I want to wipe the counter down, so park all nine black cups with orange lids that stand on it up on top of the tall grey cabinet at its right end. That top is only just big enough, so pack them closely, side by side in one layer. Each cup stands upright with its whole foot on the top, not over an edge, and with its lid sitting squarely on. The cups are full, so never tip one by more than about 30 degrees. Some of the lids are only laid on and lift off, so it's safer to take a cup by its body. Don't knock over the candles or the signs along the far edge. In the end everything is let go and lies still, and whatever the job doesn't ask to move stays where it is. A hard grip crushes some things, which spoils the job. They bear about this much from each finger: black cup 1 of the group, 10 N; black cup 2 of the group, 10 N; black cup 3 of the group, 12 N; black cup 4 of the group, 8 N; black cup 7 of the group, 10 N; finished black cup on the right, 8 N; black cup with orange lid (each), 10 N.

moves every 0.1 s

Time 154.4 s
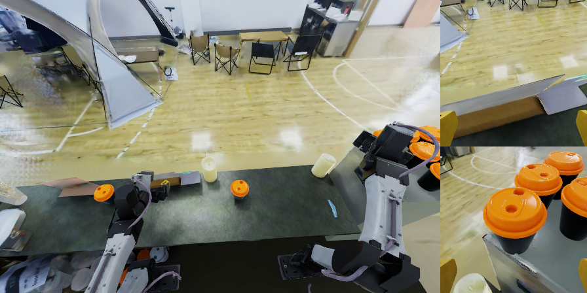C550 R644621354570536561566500425093 L422668344503538593600503495093

L386537479498443496500
L371541461498435496500
L385542446498438495500
L412535444499449495500
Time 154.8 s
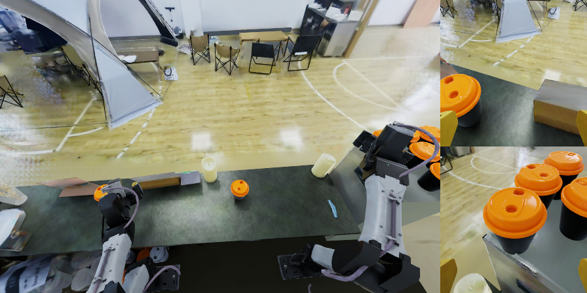C550 R644621354570536561566500425093 L384674335449534579584502554093

L443529453499463496500
L472524469498478496500
L489521482498488496500
L496520488498493496500
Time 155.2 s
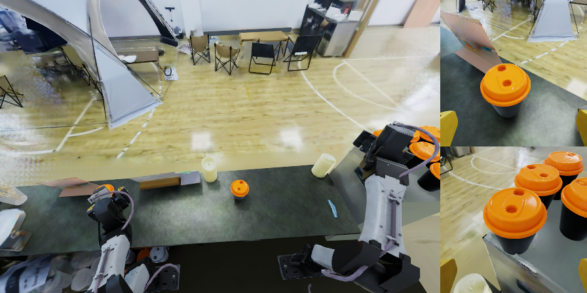C550 R644621354570536561566500425093 L374676328434533567571500570093

L498520489497495496500
L499520489497496496500
L500520490497496497500
L500516492498497497500
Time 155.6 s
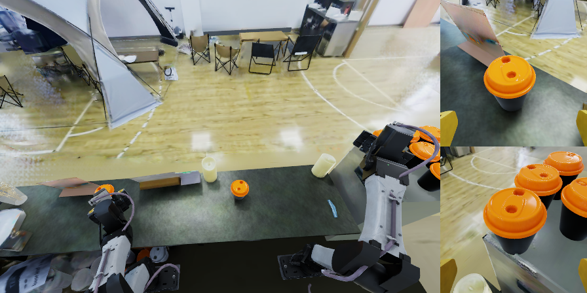C550 R644621354570536561566500425093 L373679326432536564569500572093

L500508496
L500503499
hold
hold
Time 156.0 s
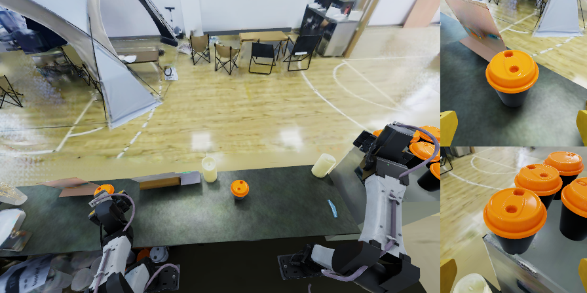C550 R644621354570536561566500425093 L373681325432537563568499573093

hold
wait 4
R497502503500499500500
R487509513499494500500
R471519525499487501500
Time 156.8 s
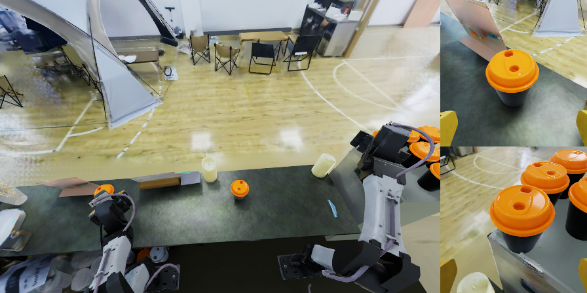C550 R641623357568536564568500427093 L373681325432537563568499573093

R452530537499479501500
R432538543499471501500
R412544542499464501500
R395548535499459500500
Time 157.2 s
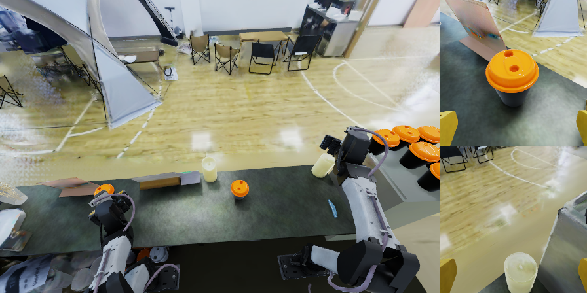C550 R618639371545537581587501451093 L373681325432537563568499573093

R382553524499455500500
R374557509499453500500
R371559491499451499500
R373558473500451499500
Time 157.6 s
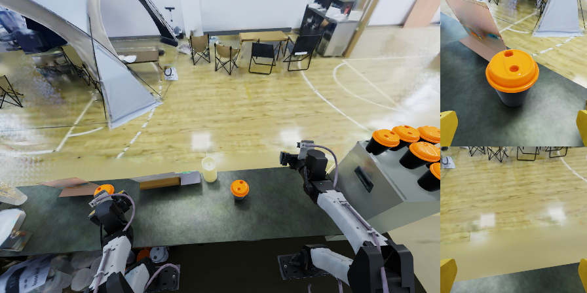C550 R576660372499537593600501501093 L373681325432537563568499573093

R382555457500452499500
R395550445500454500500
R411544438501457500500
R428537436501462500500
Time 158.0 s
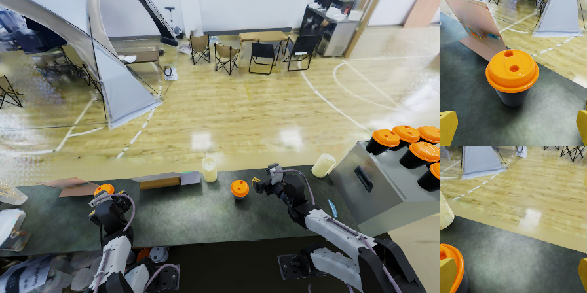C550 R542678353455537581588502548093 L373681325432537563568499573093

R445530440501467500500
R460521451501474500500
R475511467502482500500
R487502483502490501500
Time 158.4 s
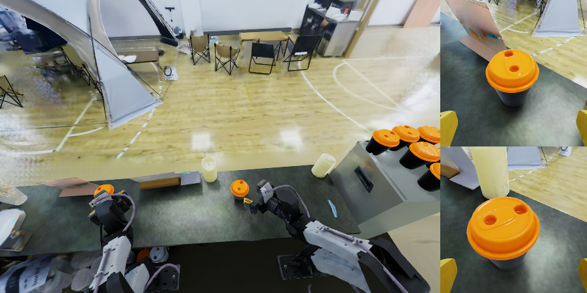C550 R531687338437538567573502568093 L373681325432537563568499573093

R494497493502495501500
R496495497502497501500
R496495498502497500500
R497496498501497500500
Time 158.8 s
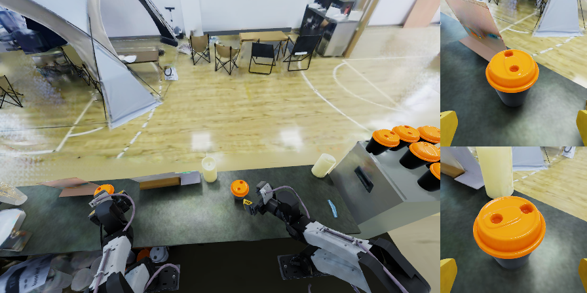C550 R530687337435537567572502569093 L373681325432537563568499573093

R497496498501497500500
R498496498
R499498499
R499498500
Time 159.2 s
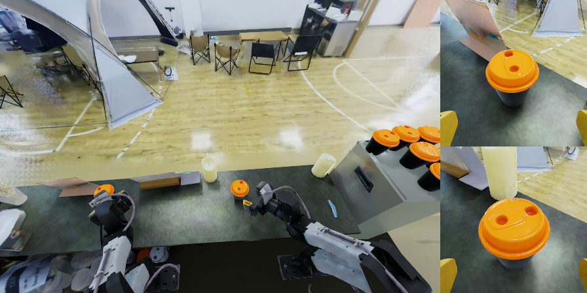C550 R530686336434536565570501571093 L373681325432537563568499573093

hold
R500498502
R500498502
R500497502
R500497502
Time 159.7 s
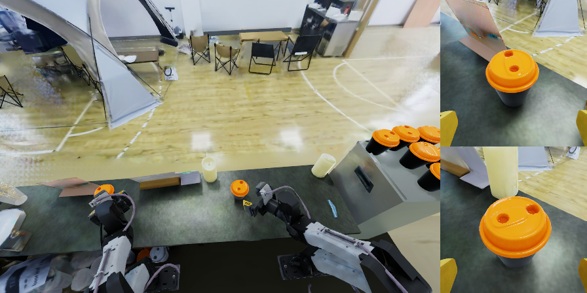C550 R530687336433537565570501571093 L373681325432537563568499573093

R499497502
R499497502
R499497502
R496505505 L494508505
R493513507 L487516510
R493521508 L483525513
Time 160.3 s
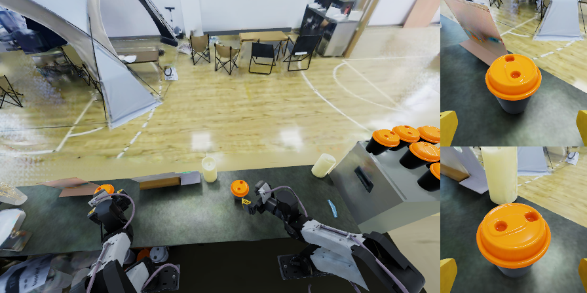C550 R528687338433534566570501571093 L370683328431535563567499574093

R494526505 L484529514497501499500
R495525504497501499500 L484528515497501499500
R495524503497501499500 L483526516
R496523503497502498500 L483520517
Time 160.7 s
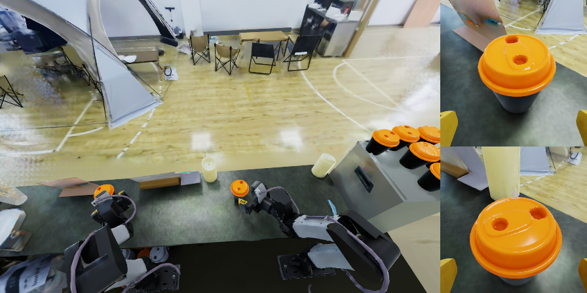C550 R525693340432534565569501573093 L365695331431539562566499575093

R497520503497502498500 L482512519
R497517505498502499500 L482504521501502503500
R496514508 L482503520502502503500
R495514509 L483503520501502503500
